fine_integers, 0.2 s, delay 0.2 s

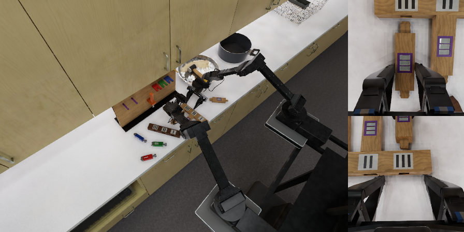R 508 -115 22, 2 70 -71, 100 -3 0, 64. L 512 17 20, -1 -38 -93, -100 3 0, 30. Camera 85 525 1132, 35 -39 -86, -75 -67 0
50819,-11459,2217,-17881,-17453,-7415,6441,51188,1709,1957,19800,-20304,3882,2989

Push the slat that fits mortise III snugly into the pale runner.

50800,-11055,2162,-17881,-17450,-7402,6496,51013,905,1975,19799,-20277,3854,1608
